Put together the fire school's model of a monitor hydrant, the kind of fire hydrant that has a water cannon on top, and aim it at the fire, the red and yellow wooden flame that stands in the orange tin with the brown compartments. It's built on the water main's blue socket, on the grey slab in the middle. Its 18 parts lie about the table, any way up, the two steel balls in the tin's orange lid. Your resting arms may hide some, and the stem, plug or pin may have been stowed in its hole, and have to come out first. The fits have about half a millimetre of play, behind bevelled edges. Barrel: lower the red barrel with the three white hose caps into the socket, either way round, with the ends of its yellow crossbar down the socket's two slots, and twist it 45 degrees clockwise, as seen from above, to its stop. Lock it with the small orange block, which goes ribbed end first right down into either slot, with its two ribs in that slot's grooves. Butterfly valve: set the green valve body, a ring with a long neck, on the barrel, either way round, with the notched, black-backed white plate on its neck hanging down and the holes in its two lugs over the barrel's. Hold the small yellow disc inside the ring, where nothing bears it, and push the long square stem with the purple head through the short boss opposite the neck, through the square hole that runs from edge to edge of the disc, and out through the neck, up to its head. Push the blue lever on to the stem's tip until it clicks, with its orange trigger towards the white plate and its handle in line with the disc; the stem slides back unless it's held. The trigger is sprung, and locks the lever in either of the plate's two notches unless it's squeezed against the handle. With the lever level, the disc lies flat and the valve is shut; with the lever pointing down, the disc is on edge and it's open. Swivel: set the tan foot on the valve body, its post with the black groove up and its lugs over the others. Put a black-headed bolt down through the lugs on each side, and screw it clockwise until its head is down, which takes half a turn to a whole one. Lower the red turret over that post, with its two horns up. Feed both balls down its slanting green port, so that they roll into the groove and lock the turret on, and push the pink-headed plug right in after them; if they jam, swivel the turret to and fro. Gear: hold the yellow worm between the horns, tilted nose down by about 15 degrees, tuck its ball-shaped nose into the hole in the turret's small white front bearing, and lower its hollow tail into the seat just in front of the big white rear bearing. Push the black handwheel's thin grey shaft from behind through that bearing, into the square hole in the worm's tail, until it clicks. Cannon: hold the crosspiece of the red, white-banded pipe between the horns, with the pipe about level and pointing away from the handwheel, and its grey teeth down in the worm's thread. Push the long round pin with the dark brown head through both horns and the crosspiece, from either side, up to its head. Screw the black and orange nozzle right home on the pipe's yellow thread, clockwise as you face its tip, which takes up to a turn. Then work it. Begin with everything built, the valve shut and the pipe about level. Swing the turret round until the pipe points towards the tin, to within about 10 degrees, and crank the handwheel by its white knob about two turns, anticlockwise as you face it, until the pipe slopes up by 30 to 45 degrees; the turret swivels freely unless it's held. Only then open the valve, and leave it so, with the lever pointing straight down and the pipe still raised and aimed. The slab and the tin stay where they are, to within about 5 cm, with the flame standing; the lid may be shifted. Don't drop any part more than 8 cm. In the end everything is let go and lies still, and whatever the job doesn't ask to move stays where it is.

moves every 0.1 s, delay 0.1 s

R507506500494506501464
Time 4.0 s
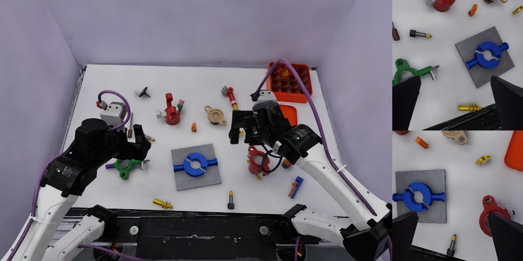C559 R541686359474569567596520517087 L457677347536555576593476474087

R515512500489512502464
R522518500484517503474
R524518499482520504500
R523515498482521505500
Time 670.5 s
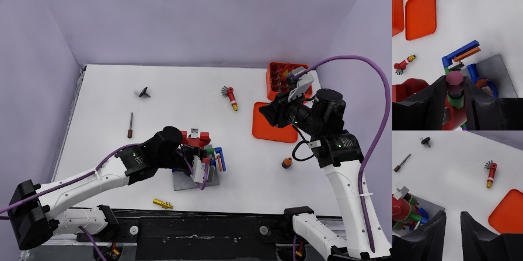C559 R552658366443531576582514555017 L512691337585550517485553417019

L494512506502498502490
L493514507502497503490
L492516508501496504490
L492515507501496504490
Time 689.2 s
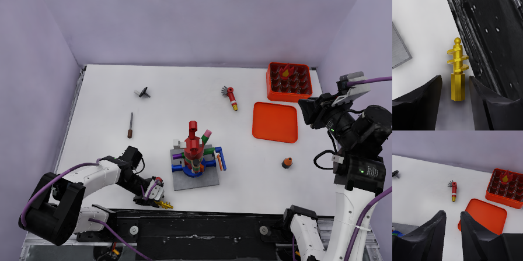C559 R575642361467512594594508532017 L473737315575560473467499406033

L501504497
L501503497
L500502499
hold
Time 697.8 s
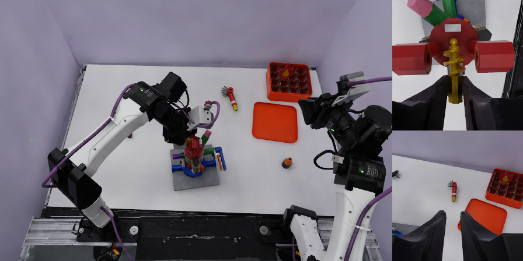C559 R575642361467512594594508532017 L493687351550587500506497400017

L501498499
L501498499
L500499498
L500499499
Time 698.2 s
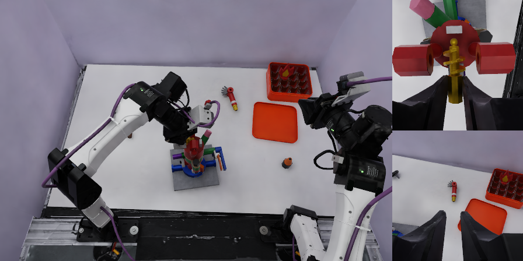C559 R575642361467512594594508532017 L493687351551586501506497400017

hold
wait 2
L500500499
L501500500
L503501500
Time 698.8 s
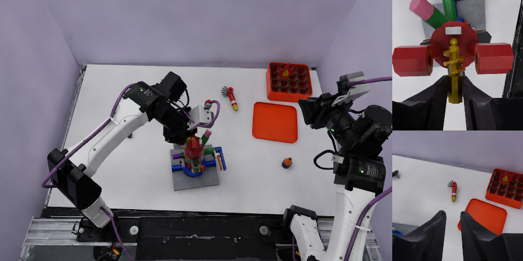C559 R575642361467512594594508532017 L494687351551586501506497400017

L505502500
L507502501
L507502502
L508503502
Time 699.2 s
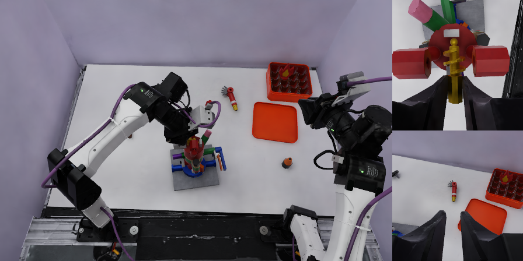C559 R575642361467512594594508532017 L494686351552586500506497400017

L508504503
L507504504
L507504505
L505504506
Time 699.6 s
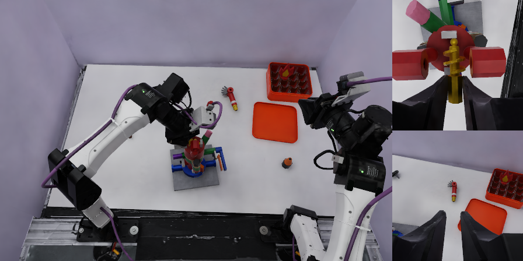C559 R575642361467512594594508532017 L495686350552585500506497400017

L505504506
L505504506
L505504506
L505504506
L504504505
L503502504
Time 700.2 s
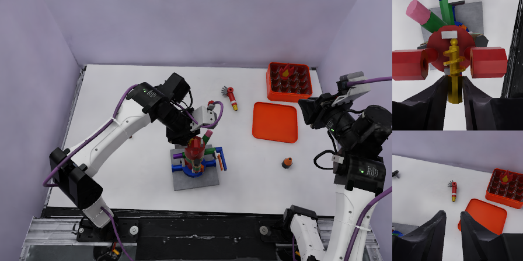C559 R575642361467512594594508532017 L496687350551586500506496400017

L503501503
L502498501
L499497499
L499498499
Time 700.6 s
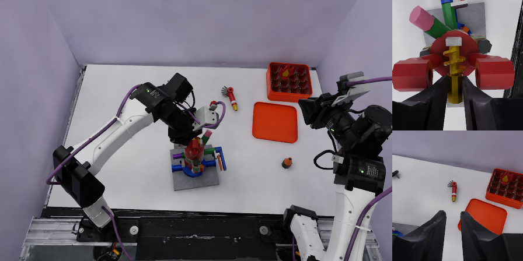C559 R575642361467512594594508532017 L497688351551586500506497400017

L499498499
L499498500
L499498500
L499498500
L499498499
L499498499
L499498500
L503497501501501496490
L508496503501502493490
L508497503501502489490
L507499502501502485490
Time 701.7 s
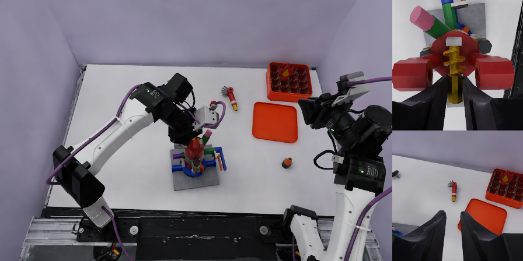C559 R575642361467512594594508532017 L497688351551586500506497400017

L506500500501503483490
L505499500502503482490
L506499500502503482490
L507500501502503481490
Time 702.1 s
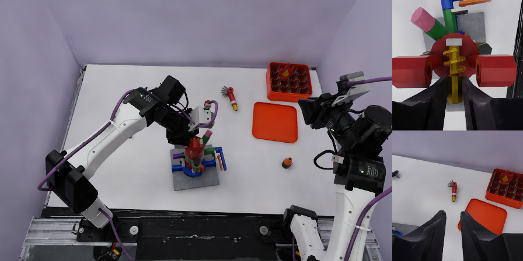C559 R575642361467512594594508532017 L497689352561580501506497400017

L505500500501503484490
L503501499501502487490
L502502498500502490490
L500503497500502491490
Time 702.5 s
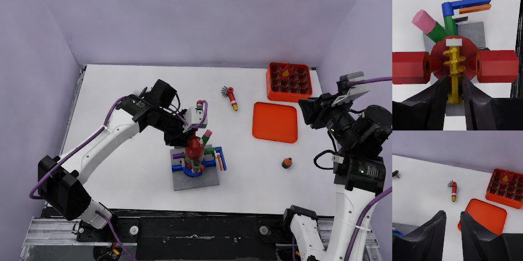C559 R575642361467512594594508532017 L497690352568573502506497400017

L500502498499501493490
L501502498499502495490
L501502498499502496490
L501501498499502497490
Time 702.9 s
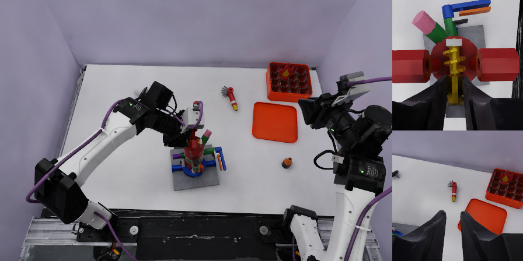C559 R575642361467512594594508532017 L497690351572570502505497400017

L501501498499502497490
L501501498499502497490
L502501498499501497490
L501501498
L501501498
L500501498
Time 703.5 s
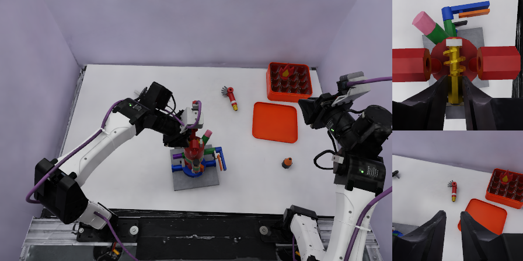C559 R575642361467512594594508532017 L497690351573568501505497400017

hold
hold
L500500499500501500514
L500500499500501500507
L500500499500500500506
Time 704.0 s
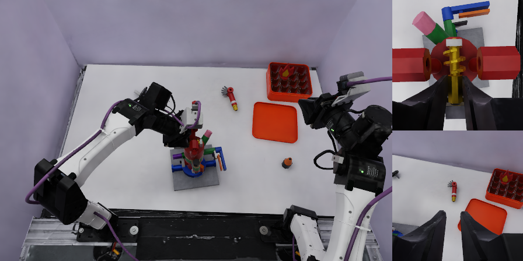C559 R575642361467512594594508532017 L497690351574567501504497400021

L497503499
L496504500500499503500
L495505501499498503500
L496506501499498503500
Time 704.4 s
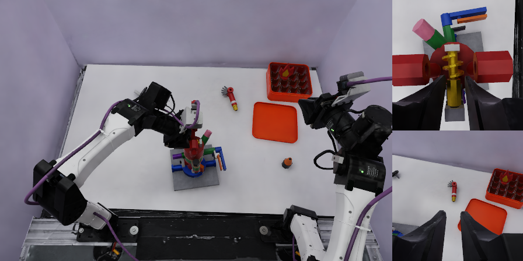C559 R575642361467512594594508532017 L498689351576565501503497400023

L491499498498499504500
L486493495497500505500
L483486498498500504500
L482480502500499503500
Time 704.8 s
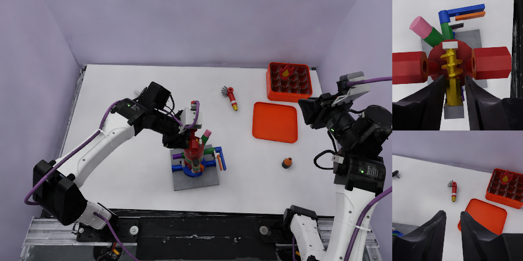C559 R575642361467512594594508532017 L497689350575567500503496400023

L483481508501498503500
L484484513502497502500
L480489524505493504500
L476496533507488507500
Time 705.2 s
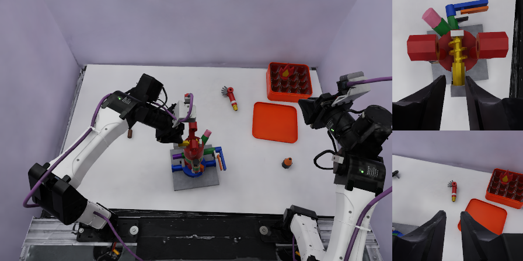C559 R575642361467512594594508532017 L492683352574567502505498400023

L473503541508485509500
L472508546510482511500
L477508542509484509500
L478510546510483509500
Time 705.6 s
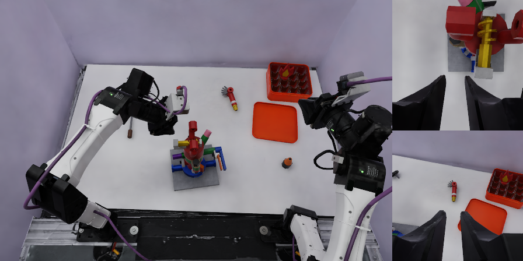C559 R575642361467512594594508532017 L484683361568571517518506402023

L478513548510482509500
L480516544508483508500
L478520545508481509500
L477521547509480509500
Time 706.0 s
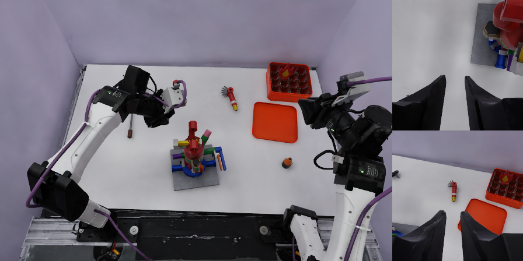C559 R575642361467512594594508532017 L479685372560574532530516406023

L479519544508481508500
L477520547509480507500
L476521548510479507500
L478519545509480506500
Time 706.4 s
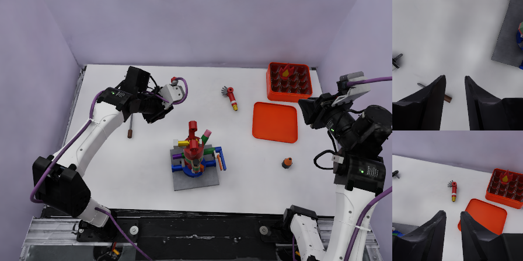C559 R575642361467512594594508532017 L473691381548575545542525413023

L477520547510479506500
L477520549511478506500
L477519546511479505500
L476521547511479505500
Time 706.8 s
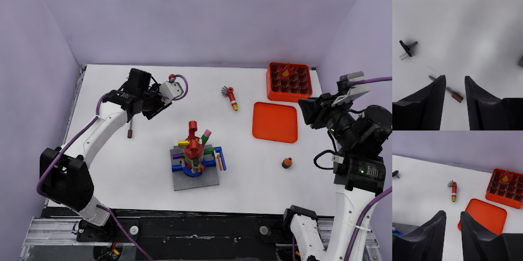C559 R575642361467512594594508532017 L467697392536574557553534422023

L476521548511478505500
L476519547511479505500
L476522547511478505500
L475523546511478505500
